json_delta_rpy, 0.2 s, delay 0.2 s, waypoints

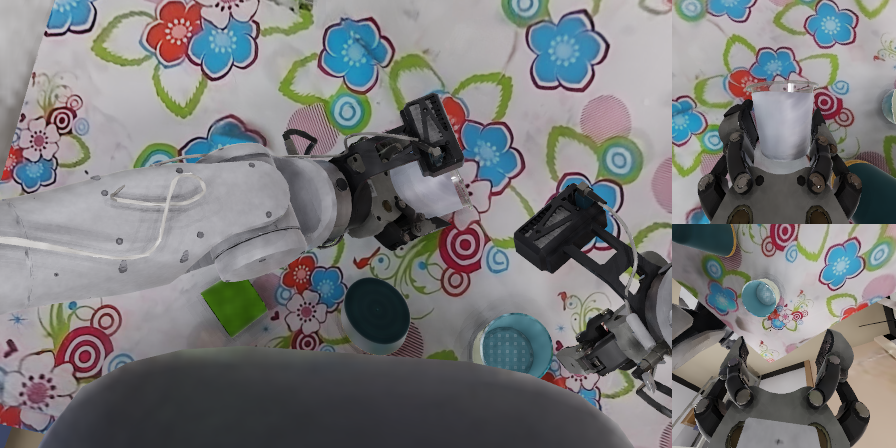R 298 -223 157, 5 17 -98, 73 -68 -8, 98. L 432 -65 30, 33 -64 -69, -89 -46 0, 71. Camera 175 -3 1025, 21 2 -98, 11 -99 0

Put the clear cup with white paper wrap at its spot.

{"right": {"position": {"x": 0.2, "y": -0.1, "z": 0.3}, "rotation": {"roll": 0.0, "pitch": 0.1, "yaw": -0.2}}, "left": {"position": {"x": 0.0, "y": 0.0, "z": 25.0}, "rotation": {"roll": -0.2, "pitch": 0.1, "yaw": -0.1}, "grip": 0.25}}
